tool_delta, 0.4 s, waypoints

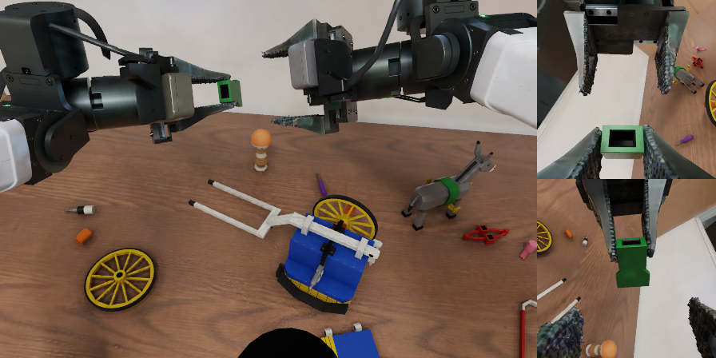R 20 236 393, -90 34 26, -12 -79 60, 74. L -53 239 383, 94 9 34, 14 79 -60, 26. Camera 567, 2 71 70, 100 -3 0

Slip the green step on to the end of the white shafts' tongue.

R498500559500497501501 L500500500500500500483
